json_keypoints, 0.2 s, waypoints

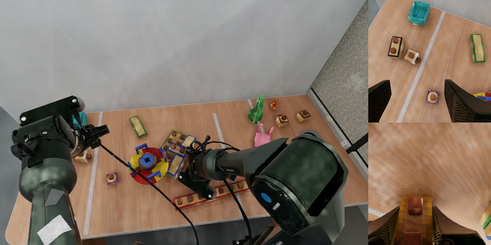R 268 -93 17, 41 -32 -86, 64 77 2, 31. L 264 269 200, 48 21 -85, 40 -92 0, 62. Camera -31 33 657, 59 -6 -80, -10 -100 0
{"right": {"points": [219.4, -55.5, 120.1, 251.8, -113.1, 16.7, 284.3, -73.7, 17.5]}, "left": {"points": [206.7, 243.8, 302.1, 280.6, 231.3, 199.7, 247.5, 306.5, 199.7]}}

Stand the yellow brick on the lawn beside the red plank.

{"right": {"points": [218.7, -56.8, 118.9, 259.7, -104.2, 16.1, 272.6, -89.0, 16.1]}, "left": {"points": [206.8, 243.8, 302.1, 280.3, 232.2, 199.8, 248.1, 305.5, 199.7]}}
